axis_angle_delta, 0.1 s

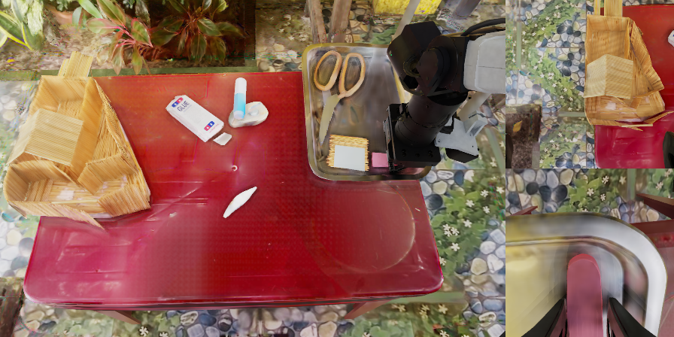R 331 -253 25, 1 -4 -100, -100 9 -1, 28. L 277 360 318, 47 1 -88, 1 -100 -1, 98. Camera 45 1 568, 45 -1 -89, -2 -100 0

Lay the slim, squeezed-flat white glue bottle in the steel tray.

right position: 0.0 0.1 3.5; rotation: -0.01 -0.24 0.97 0.3; gripper: 2.7
left position: 0.0 0.0 0.0
